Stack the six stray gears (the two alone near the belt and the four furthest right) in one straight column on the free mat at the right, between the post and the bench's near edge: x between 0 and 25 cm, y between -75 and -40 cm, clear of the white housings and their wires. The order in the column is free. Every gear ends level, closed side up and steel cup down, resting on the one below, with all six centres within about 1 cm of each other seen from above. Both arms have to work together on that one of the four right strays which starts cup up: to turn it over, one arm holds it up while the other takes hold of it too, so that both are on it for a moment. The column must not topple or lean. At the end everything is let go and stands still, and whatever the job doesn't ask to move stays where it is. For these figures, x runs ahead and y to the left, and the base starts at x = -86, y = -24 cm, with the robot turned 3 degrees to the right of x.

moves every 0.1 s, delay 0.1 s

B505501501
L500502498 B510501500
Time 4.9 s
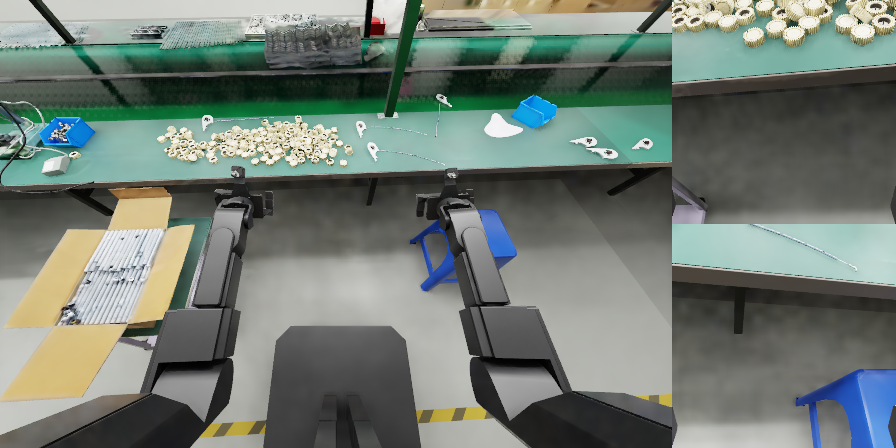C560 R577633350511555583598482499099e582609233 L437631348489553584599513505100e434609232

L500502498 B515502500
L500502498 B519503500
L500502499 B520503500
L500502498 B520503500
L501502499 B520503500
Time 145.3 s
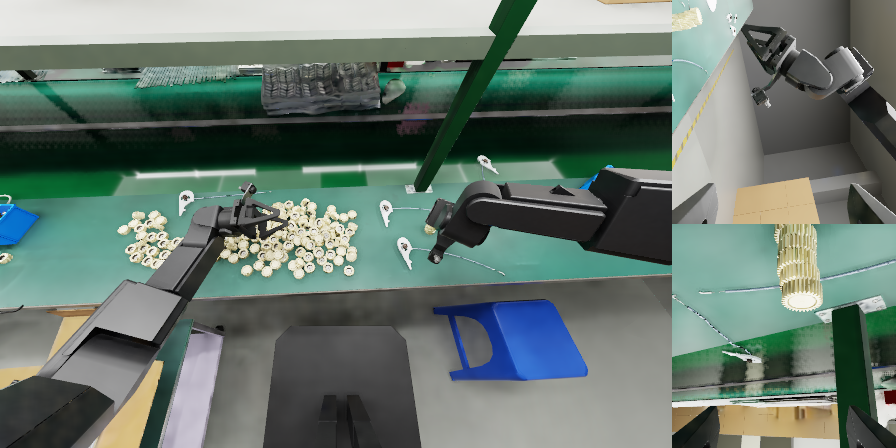C560 R575623325536572559414502550059e619550284 L469612316600491501492401486060e405596242

R499492505
R499492505
R500495503
hold
hold
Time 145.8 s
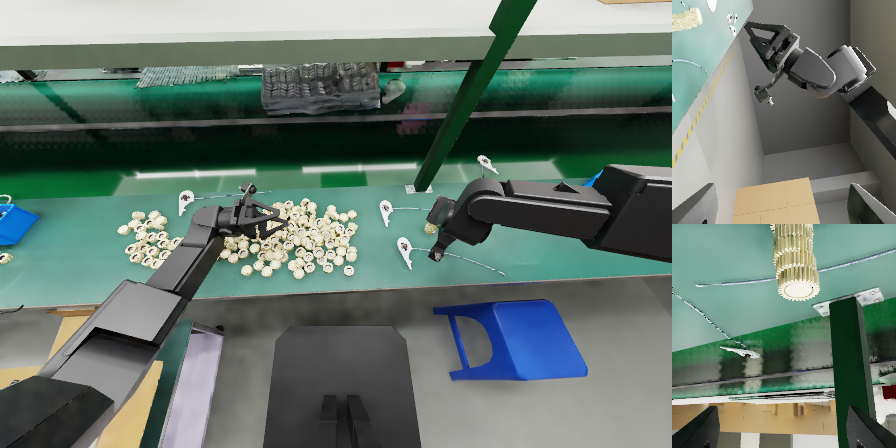C560 R575621326535572560413501550059e619549284 L469612316600491501492401486060e405596242

hold
hold
hold
hold
hold
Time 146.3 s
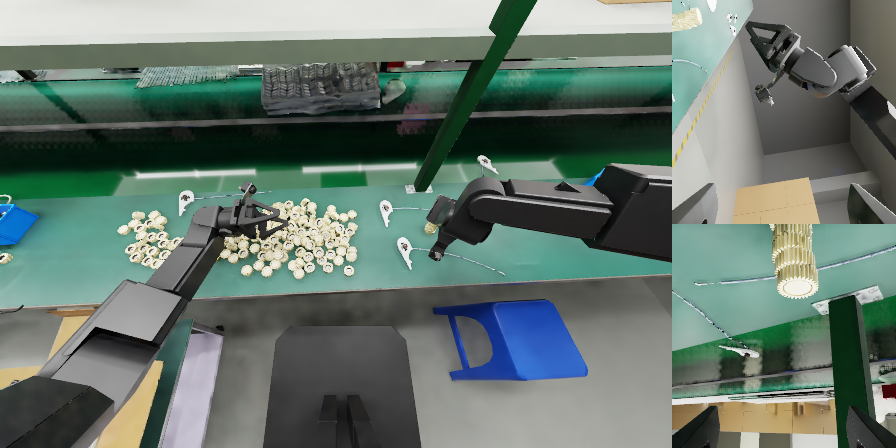C560 R575621326535572560413500550059e619549284 L469612316600491501492401486060e405596242

hold
hold
hold
hold
hold
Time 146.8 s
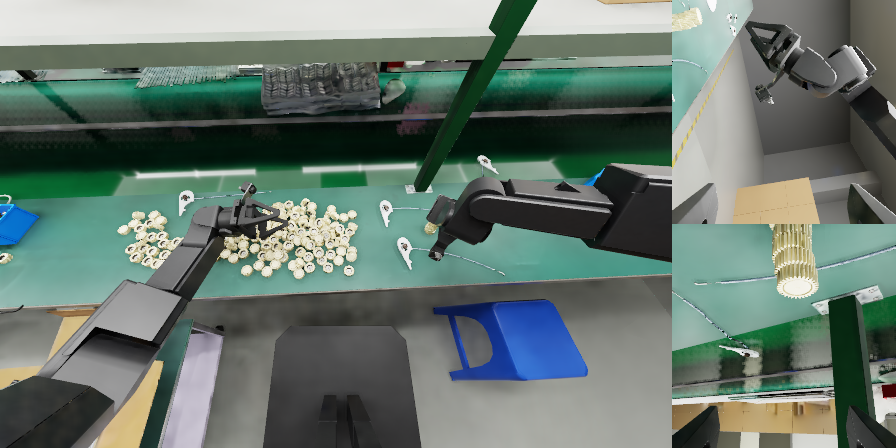C560 R575621326535572560413500550059e619549284 L469612316600491501492401486060e405596242

hold
hold
hold
hold
hold
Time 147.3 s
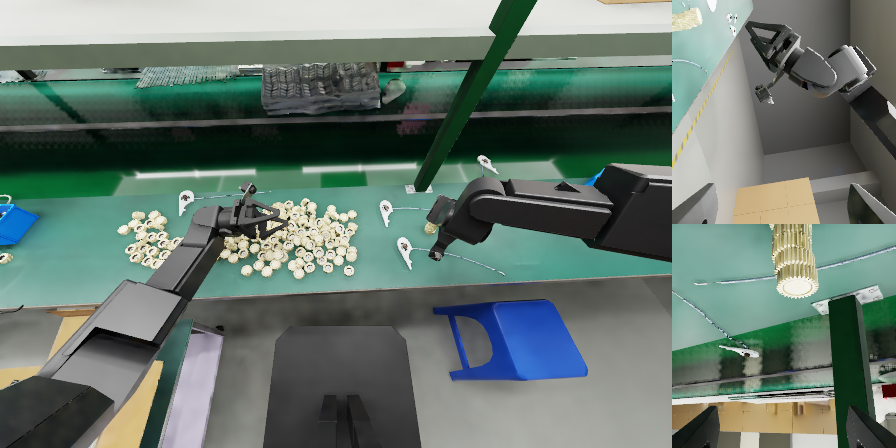C560 R575621326535572560413500550059e619549284 L469612316600491501492401486060e405596242

done
